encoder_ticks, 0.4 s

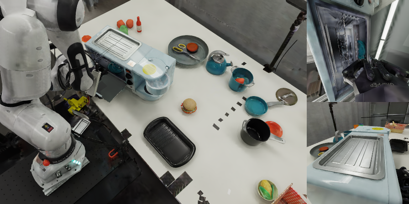R joints 17 27 28 -151 -140 119 77, 388 281 64, 82 13 -56, -55 -7 -83, 17. Camera 78 -449 971, 35 38 -86, 74 -68 0
2240,2354,2363,329,458,3406,2924,17

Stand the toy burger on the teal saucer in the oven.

2238,2177,2427,253,810,3479,2876,16
